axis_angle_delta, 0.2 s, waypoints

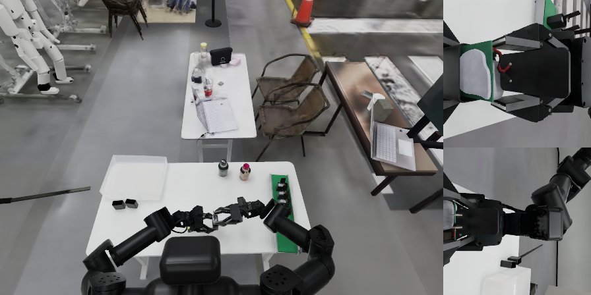R 388 -81 179, -9 95 -29, 100 10 1, 46. L 387 -61 105, 6 -85 -52, -100 -7 0, 56. Camera -62 -56 1307, 62 -4 -78, -3 -100 3

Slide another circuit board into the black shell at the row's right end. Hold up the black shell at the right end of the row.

right position: -0.1 0.0 -0.9; rotation: -0.25 0.85 0.46 0.2; gripper: 0.0
left position: 0.0 0.0 0.0; gripper: 1.4
